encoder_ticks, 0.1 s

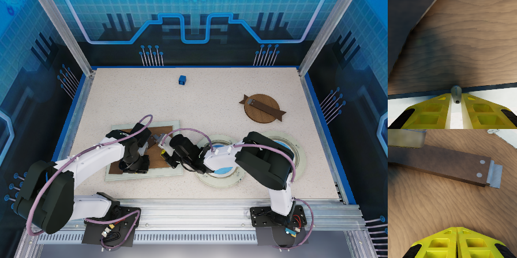R joints 58 115 57 21 0 -1, 247 129 31, 39 70 -61, 87 -49 0, 0. L joints -22 77 40 -54 2 -25, 166 218 32, -3 -3 -100, -2 -100 3, 8. Camera -108 4 844, 50 0 -87, 0 -100 0
2712,3353,2692,2287,2048,2042,0,1796,2926,2502,1439,2076,1766,8

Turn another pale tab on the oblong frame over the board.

2711,3364,2679,2252,2046,2042,0,1797,2926,2506,1438,2080,1770,9
